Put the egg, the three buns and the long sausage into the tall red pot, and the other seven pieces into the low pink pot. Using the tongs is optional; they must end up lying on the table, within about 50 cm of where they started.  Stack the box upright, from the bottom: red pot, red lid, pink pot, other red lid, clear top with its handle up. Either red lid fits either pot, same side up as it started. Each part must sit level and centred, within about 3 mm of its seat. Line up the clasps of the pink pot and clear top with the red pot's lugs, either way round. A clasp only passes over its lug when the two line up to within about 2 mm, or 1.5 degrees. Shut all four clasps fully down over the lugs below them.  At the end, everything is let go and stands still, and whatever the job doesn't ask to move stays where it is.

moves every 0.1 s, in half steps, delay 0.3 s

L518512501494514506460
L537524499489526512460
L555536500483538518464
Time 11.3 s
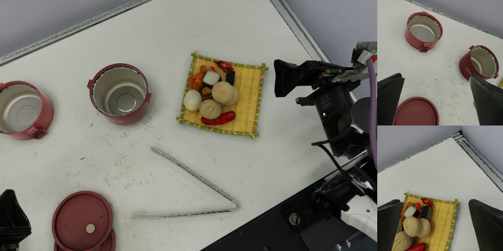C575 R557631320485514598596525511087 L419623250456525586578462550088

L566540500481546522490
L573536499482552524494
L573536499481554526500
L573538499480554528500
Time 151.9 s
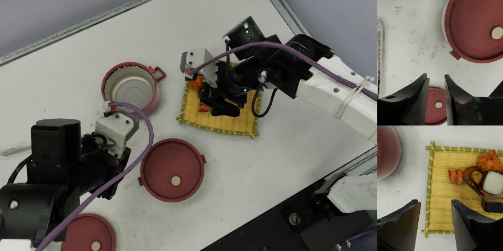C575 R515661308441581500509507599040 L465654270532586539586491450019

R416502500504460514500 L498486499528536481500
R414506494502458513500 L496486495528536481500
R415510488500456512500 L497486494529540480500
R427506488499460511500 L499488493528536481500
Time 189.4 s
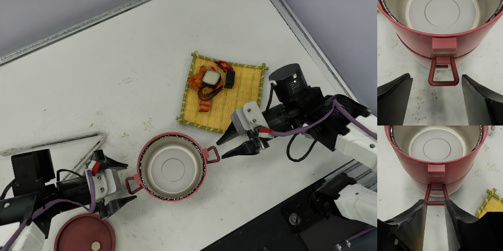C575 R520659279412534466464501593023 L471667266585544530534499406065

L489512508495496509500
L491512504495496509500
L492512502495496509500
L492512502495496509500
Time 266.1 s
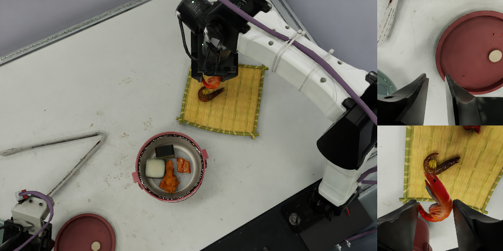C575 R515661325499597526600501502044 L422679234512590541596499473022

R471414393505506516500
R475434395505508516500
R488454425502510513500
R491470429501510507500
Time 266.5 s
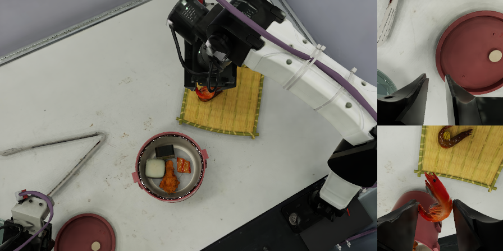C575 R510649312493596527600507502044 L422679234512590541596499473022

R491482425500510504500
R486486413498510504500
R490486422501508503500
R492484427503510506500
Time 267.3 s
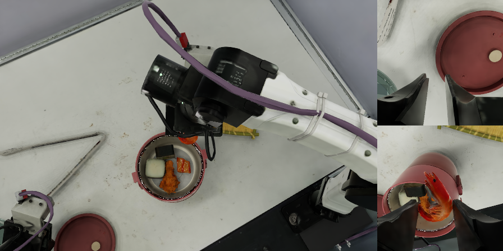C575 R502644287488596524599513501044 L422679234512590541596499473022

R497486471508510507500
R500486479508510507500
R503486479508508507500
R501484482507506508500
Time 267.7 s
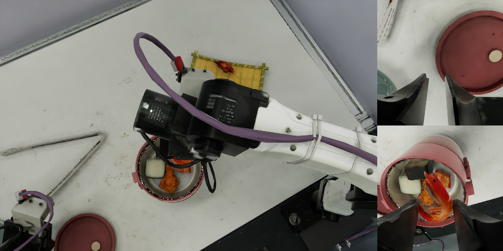C575 R499645278487596524599513500044 L422679234512590541596499473022

R500482484507506508500
R499482486509506509500
R499482486509506509500
R499484486509504509500
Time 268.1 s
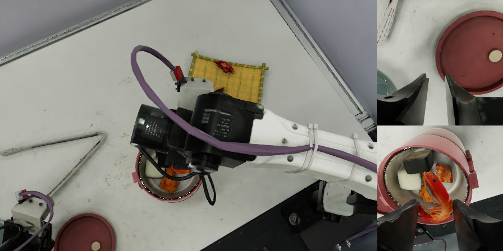C575 R498646274488596524599513498044 L422679234512590541596499473022

R501482494507504508500
R503480499507504508500
R504478502508504507500
R505478503508504507500
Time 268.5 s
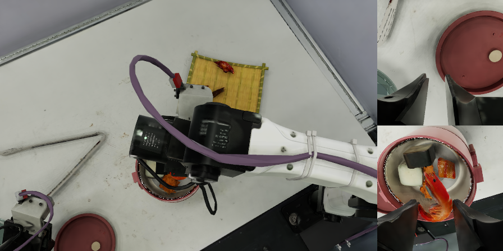C575 R498647271487596524599514498044 L422679234512590541596499473022

R505478503508504507500
R505478503508504507500
R505480503508502507500
R504486502504502505500
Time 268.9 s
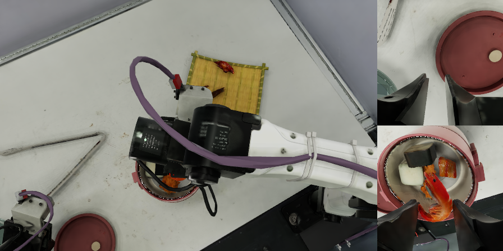C575 R497647271486596524599515497044 L422679234512590541596499473022

R502496501
R499504502
R499508502
R498508499
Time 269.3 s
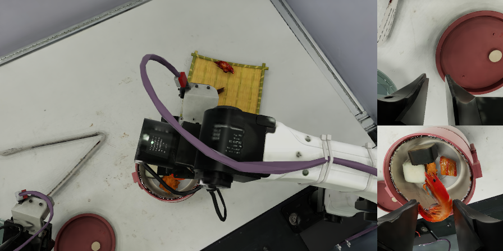C575 R498643271483595528598518497044 L422679234512590541596499473022

R498508499
R498506499
R498506499
R498506499
R498506499
R497504501
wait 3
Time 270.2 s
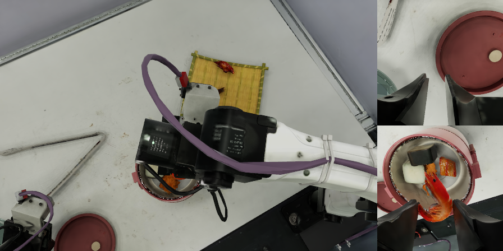C575 R498644271484595528598518496044 L422679234512590541596499473022

hold
hold
hold
hold
R498524499497508489500
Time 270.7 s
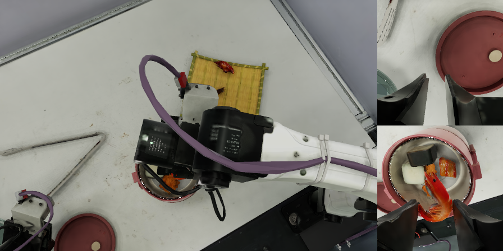C575 R498644271484595528598517496044 L422679234512590541596499473022

R497548496493516476500
R497572496490522467500
R500580496490526465500
R510566494493520476500
R510548494496516486500
R510520494498510495500
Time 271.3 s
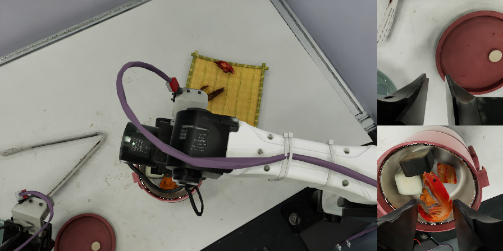C575 R496653272497597525599506490044 L422679234512590541596499473022

R510512494499506497500
R507506495499504497514
R508506493499504497509
R508504493499504497507
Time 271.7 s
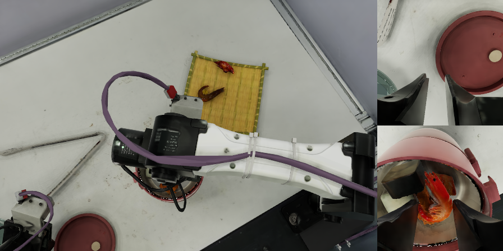C575 R497661272506597523599498484044 L422679234512590541596499473022

R510504494
R510502494
R510502494
R510502494
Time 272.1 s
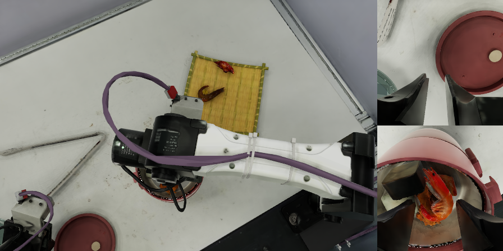C575 R496661272506597523599498483053 L422679234512590541596499473022

R507468495502500508500
R506436497503498520500
R508400514506492531500
R511366534509486541500
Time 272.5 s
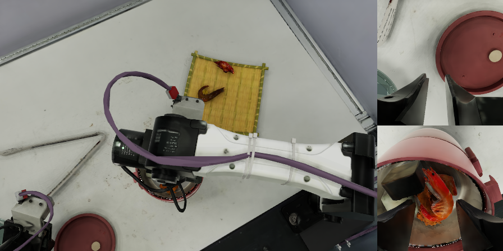C575 R496661271506597523598499481053 L422679234512590541596499473022

R519386561508476532500
R526420582507466520500
R522456589504462509500
R519476590505454503500
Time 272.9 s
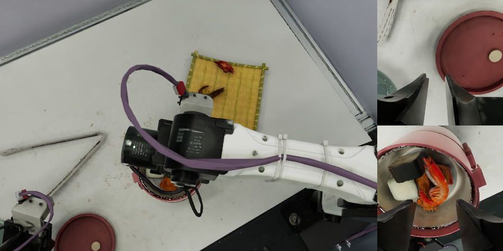C575 R499652272496597525598508485053 L422679234512590541596499473022

R516478588504450505500
R513478585506450506500
R513482589506450506500
R509486592508448507500
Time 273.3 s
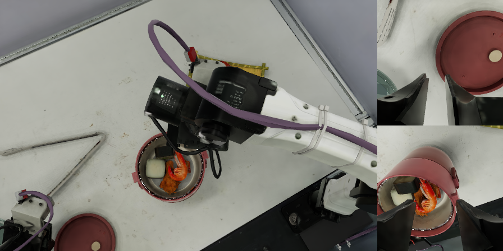C575 R505647285491596525599510497053 L422679234512590541596499473022

R507490592508450507500
R505502596508450507494
R502510597510450507494
R504516598510450507488
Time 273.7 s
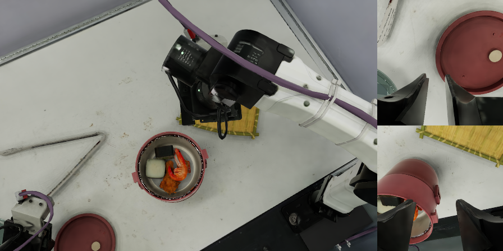C575 R511647296489597522599507516053 L422679234512590541596499473022

R495508577510460507488
R497516576510460507488
R500522580511460506491
R506526594511458506495
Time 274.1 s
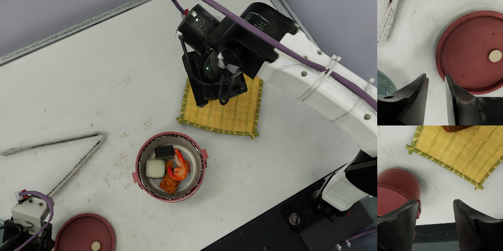C575 R515651308487597520594506533043 L422679234512590541596499473022

R505522583509466505500
R505528583509464505500
R503524586510462507500
R505526596511458508500
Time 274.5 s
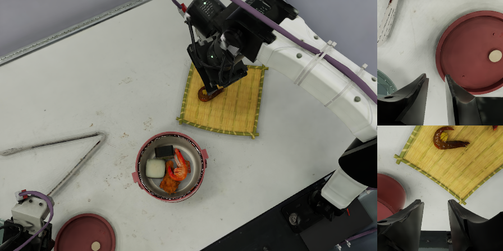C575 R518655317485597518588504547031 L422679234512590541596499473022

R502518585511466508500
R503516591511464508500
R499508590515464510500
R497504594515464510500
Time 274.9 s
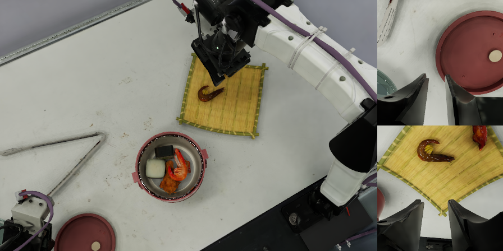C575 R522662326486598515581503559031 L422679234512590541596499473022

R501506587515468510500
R497500573513474509500
R493496562513478509500
R491490559512480511500
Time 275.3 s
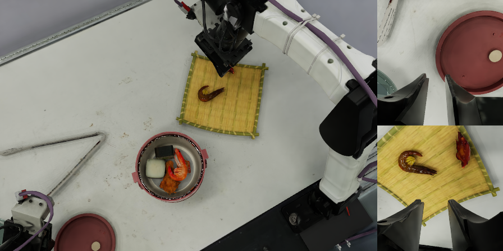C575 R525667335485598513572502570031 L422679234512590541596499473022

R490490556512482511500
R494492553512484511500
R495492552510486510500
R491492550510488510500
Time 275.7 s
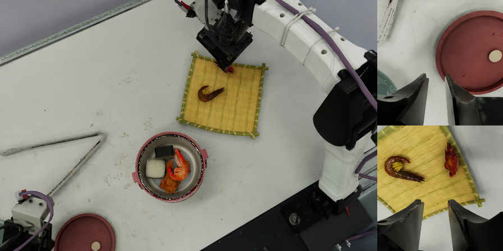C575 R527670340485598512565501576031 L422679234512590541596499473022

R490490552510488510500
R491492545510490510500
R491488541510492510500
R490484535509494512500
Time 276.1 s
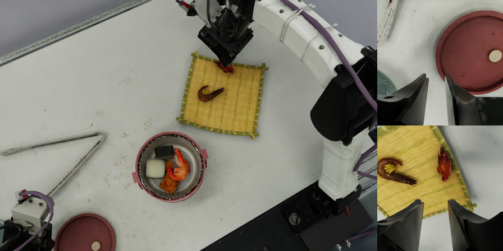C575 R528671343484598512561500579031 L422679234512590541596499473022

R489484533509496512500
R487484532509496512500
R487484532509496512500
R487484532509496512500
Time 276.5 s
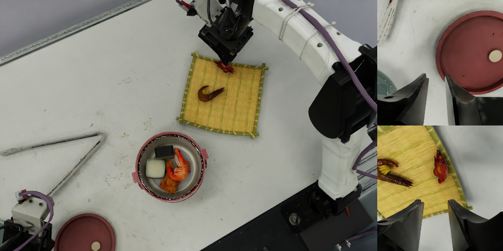C575 R528672344484598512559500580031 L422679234512590541596499473022

R488484530509498509500
R490488522507498508500
R493496512
R497502501
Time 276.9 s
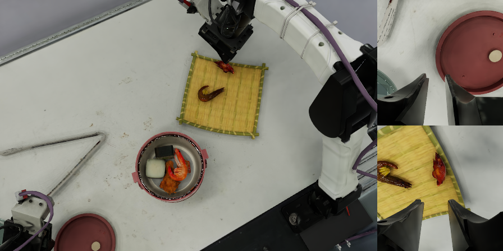C575 R528671346481597513559500581031 L422679234512590541596499473022

hold
R502504496
R502504496
R504504497
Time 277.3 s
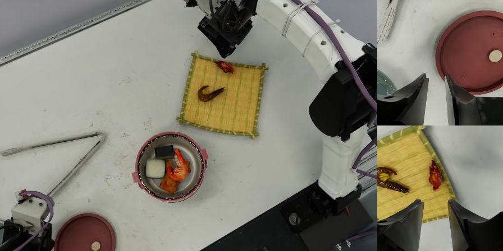C575 R527670349478596516558500582031 L422679234512590541596499473022

R502504496
R502504496
R502504496
R504504497
R502504496
R502504496
R502502496
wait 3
R505522496506498494500
R507542492513496489500
R508560489522492485500
R504546497533490486500
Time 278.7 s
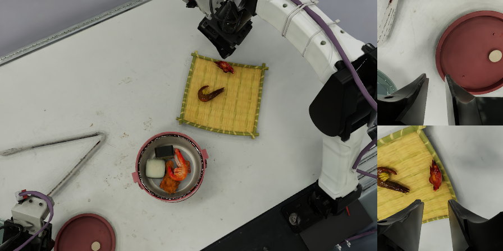C575 R527671348478596515558500582031 L422679234512590541596499473022

R488518514540488494500
R481502531540490501500
R482500538534494505500
R485506535527498505500
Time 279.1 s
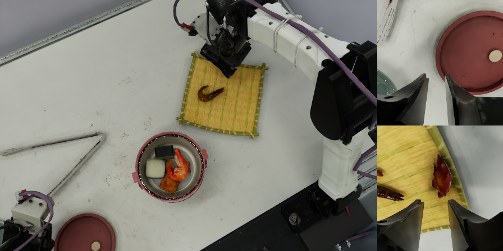C575 R531687341489599512555496583031 L422679234512590541596499473022

R485494528519498506500
R485488524518498505500
R486488522514498503500
R488488518512498502500
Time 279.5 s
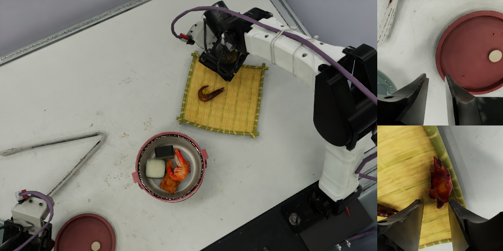C575 R531692343489597521553488584031 L422679234512590541596499473022

R489490517512498502500
R490490515511498501500
R492490511508498502500
R493490508506498501500
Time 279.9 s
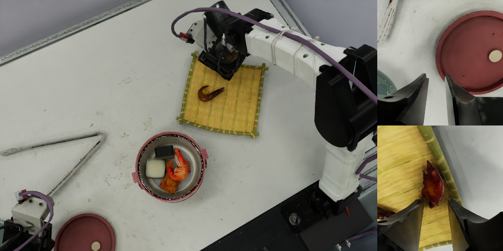C575 R530692344488596524553486584031 L422679234512590541596499473022

R498492504504498502494
R501492498502500501494
R502492496500500500488
R504492497500500500488
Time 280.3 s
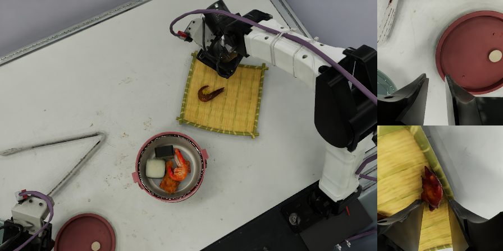C575 R529691346487595528553483583031 L422679234512590541596499473022

R504492497498500499488
R504494497498500499489
R504494497498500499489
R504494497498500499490
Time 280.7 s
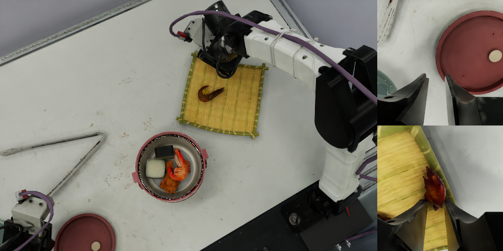C575 R528691346487595528552483583021 L422679234512590541596499473022

R502494496498500499494
R501494498500502500494
R502460501500502500494
R500426504502500501504
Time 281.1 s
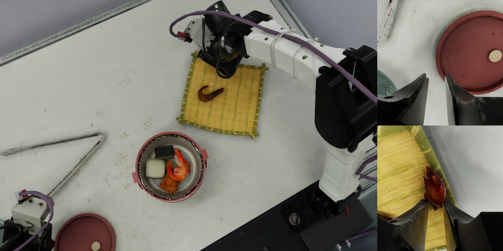C575 R529691346487595528552483584018 L422679234512590541596499473022

R494386490500508504500
R485358474502516508500
R476364432496532511500
R466384395491544513500
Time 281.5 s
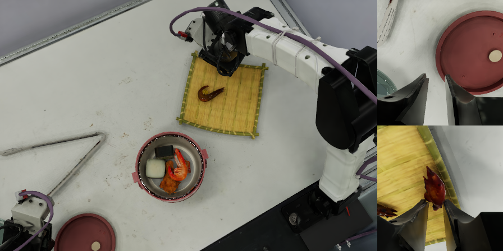C575 R529687345488596526552484584018 L422679234512590541596499473022

R458408372485552515500
R458422368483558514500
R460422373485564515500
R461418379487568516500
